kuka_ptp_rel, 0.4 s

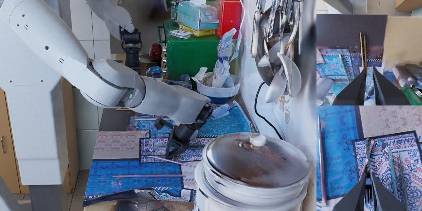R joints -55 -37 89 74 7 46 80, 480 -167 17, -49 8 -87, 17 99 0, 14. L joints 41 73 -79 -123 -48 -32 63, 350 274 113, 1 0 -100, 1 100 0, 15. Camera 399 -1477 809, 3 91 -42, 100 -3 0

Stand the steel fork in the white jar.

R: PTP_REL {A1 -1.02, A2 -0.94, A3 -0.17, A4 2.29, A5 -1.64, A6 -1.13, A7 1.69}
R: GRIP(0.0)
L: GRIP(15.0)
